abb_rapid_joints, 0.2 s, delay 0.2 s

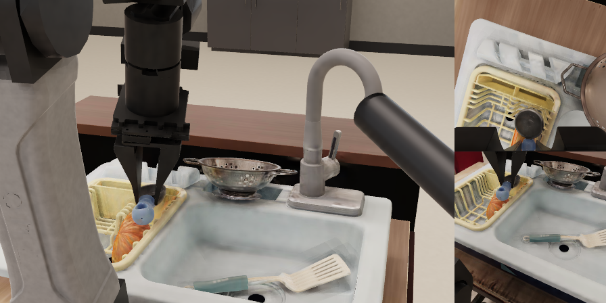R joints 7 80 67 -65 -8 -10, 233 46 115, 20 16 -97, 33 -94 -9, 16. Camera -282 -220 392, 88 29 -37, 32 -95 0
MoveAbsJ [7.4,80.0,67.2,-64.6,-7.9,-10.3], vmax, fine, tool0;
g_MoveTo 15.8;

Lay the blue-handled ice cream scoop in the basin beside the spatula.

MoveAbsJ [-0.9,74.3,70.9,-71.6,-3.5,-0.8], vmax, fine, tool0;
g_MoveTo 0.0;
